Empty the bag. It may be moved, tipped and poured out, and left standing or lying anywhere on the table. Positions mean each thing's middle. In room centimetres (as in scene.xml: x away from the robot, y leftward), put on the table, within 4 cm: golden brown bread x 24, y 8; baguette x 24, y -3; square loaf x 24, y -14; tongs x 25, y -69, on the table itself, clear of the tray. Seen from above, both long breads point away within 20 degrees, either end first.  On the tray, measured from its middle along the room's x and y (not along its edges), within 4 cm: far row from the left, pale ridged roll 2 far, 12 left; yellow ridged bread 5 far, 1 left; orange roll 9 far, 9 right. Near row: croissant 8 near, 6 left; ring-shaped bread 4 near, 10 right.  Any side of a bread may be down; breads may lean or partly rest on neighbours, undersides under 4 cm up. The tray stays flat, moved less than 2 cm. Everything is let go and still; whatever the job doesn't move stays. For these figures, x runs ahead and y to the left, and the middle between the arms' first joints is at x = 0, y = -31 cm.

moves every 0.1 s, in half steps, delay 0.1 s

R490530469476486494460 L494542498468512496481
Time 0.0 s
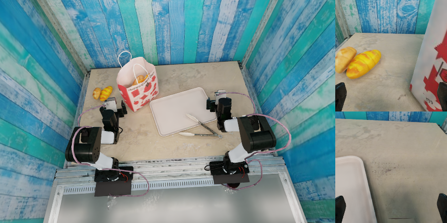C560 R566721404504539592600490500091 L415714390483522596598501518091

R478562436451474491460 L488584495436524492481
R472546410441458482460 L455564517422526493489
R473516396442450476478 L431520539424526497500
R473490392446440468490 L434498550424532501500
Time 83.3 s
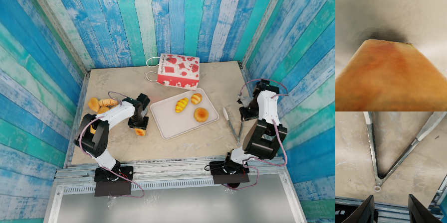C560 R595714362499600498596501527034 L455734356502600499599498485047

L498500500500500502536
L500500500500500502531
L498498500500500502510
hold
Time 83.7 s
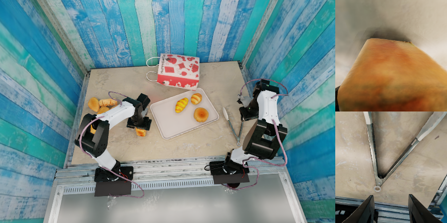C560 R595714362499600498596501527034 L455734356502600499599498484081

hold
hold
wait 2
L491470481492500503500
L482440465483500507500
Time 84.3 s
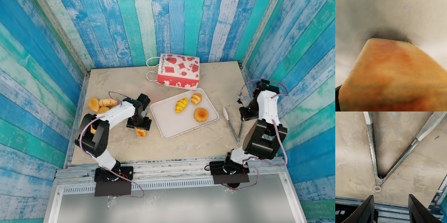C560 R595714362499600498596501527034 L455734356501600498599499484082

L486398473488500505500
L495368490496500502500
L477364512506502496500
L454372527510506495500
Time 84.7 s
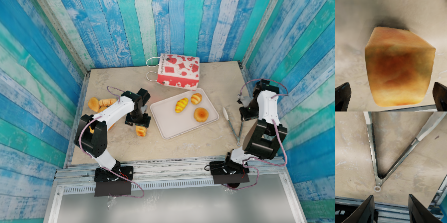C560 R595714362499600498596501527034 L455722356499600495599500484082

L405412538506514496500
L366446549504520498500
L344480552502528500500
L346498556502536500500
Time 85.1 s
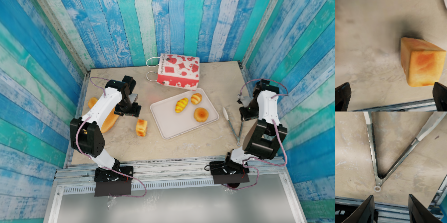C560 R595714362499600498596501527034 L440710365501600500599499485082

L358518556500540500500
L368528555500540500500
L396526549502538498500
L419516547506532498500
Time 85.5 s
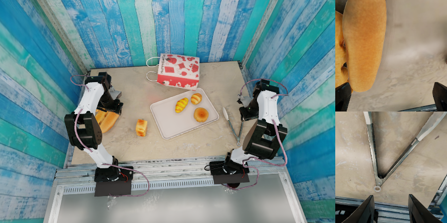C560 R595714362499600498596501527034 L416714371501600495597498476082

L455502537510526499500
L478494529510520499500
L491490519510514499500
L493490518508508499500
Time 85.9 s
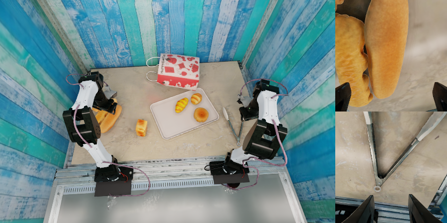C560 R595714362499600498596501527034 L409716374501600495594498467082

L493492518508506499500
L493492518508504499500
L495494516506502498500
L497496510
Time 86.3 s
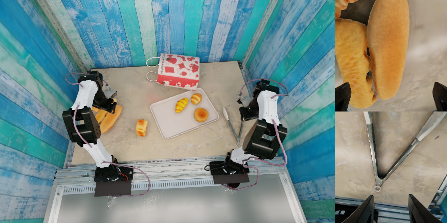C560 R595714362499600498596501527034 L408715376500600497593499464082

L500500506
hold
hold
L504500500
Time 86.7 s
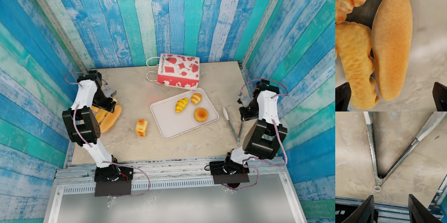C560 R595714362499600498596501527034 L408715377500600498593499464082

L504500500
hold
hold
hold
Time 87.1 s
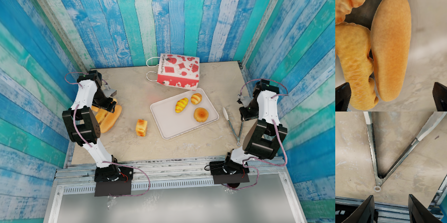C560 R595714362499600498596501527034 L408715377501600498593498464082

hold
L499524514506502502493
L498546530514504503493
L501578520510508503500
L506604502500510502500
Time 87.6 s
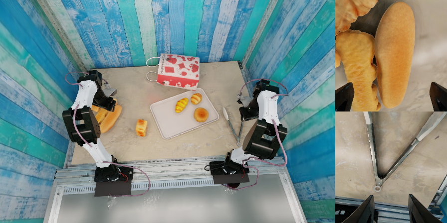C560 R595714362499600498596501527034 L407718379500600503593501464075

L506602496496508500500
L504590498498506500500
L505574492498504500500
L507566484496504500500
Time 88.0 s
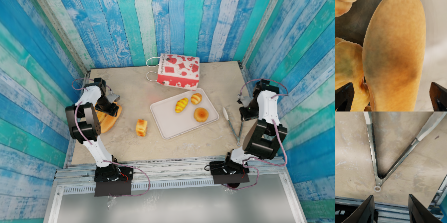C560 R595714362499600498596501527034 L408732379501600500592499462075

L507548484496504500500
L507532486
L505522486
L505520484496504502500
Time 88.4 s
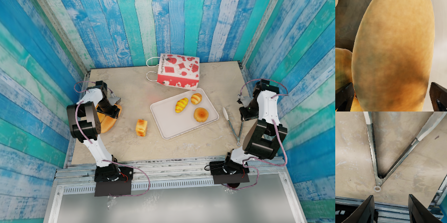C560 R595714362499600498596501527034 L408737379501600501592499462075

L505520484494504500500
L507518482494504502500
L505514484494502500500
L503512484
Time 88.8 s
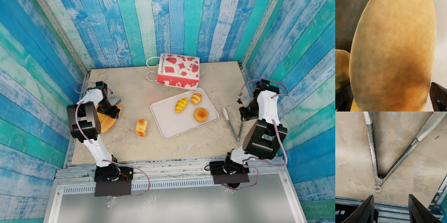C560 R595714362499600498596501527034 L408738378501600501592499461075

L501506490
L500500496
hold
hold
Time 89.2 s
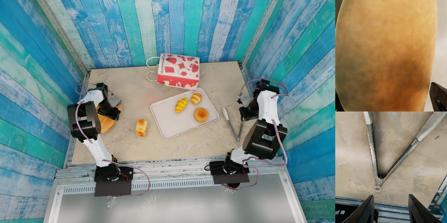C560 R595714362499600498596501527034 L408739377501600499592498461075

hold
hold
hold
hold
hold
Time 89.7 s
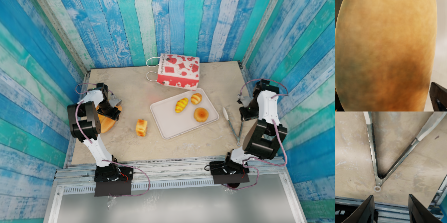C560 R595714362499600498596501527034 L408739377501600499592498461075

hold
hold
hold
hold
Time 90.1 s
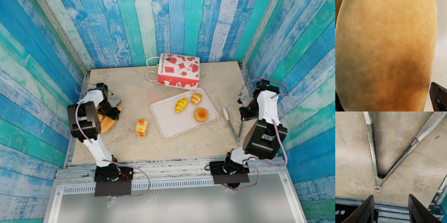C560 R595714362499600498596501527034 L408739377501600499592498461075

hold
hold
hold
hold
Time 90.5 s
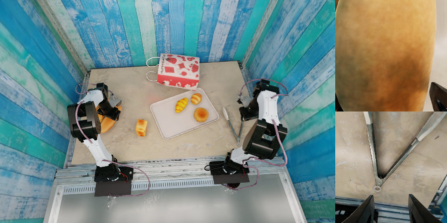C560 R595714362499600498596501527034 L408739376502600498592498461075

hold
L500498504
L500498504502500502460
L500498504502500502460
L500498504502500500460
